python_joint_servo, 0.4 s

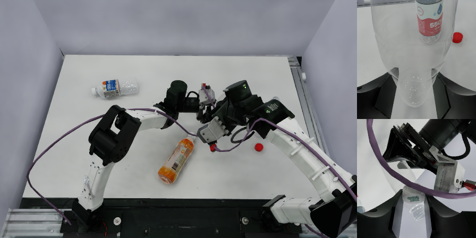R joints 33 75 74 -51 -5 -104, 310 -131 244, 47 41 -78, 50 61 62, 29. L joints -38 128 82 35 49 15, 383 -144 123, 5 -99 -12, -99 -4 -12, 49. Camera -157 9 958, 51 0 -86, 0 -100 0
right.servo_j([0.582, 1.307, 1.294, -0.896, -0.092, -1.820])
right.gripper.move(0.029)
left.servo_j([-0.661, 2.229, 1.425, 0.619, 0.849, 0.258])
left.gripper.move(0.049)

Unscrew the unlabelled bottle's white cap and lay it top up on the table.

right.servo_j([0.612, 1.236, 1.204, -1.022, -0.037, -1.770])
right.gripper.move(0.000)
left.servo_j([-0.764, 2.351, 1.396, 0.965, 0.693, -0.007])
left.gripper.move(0.007)
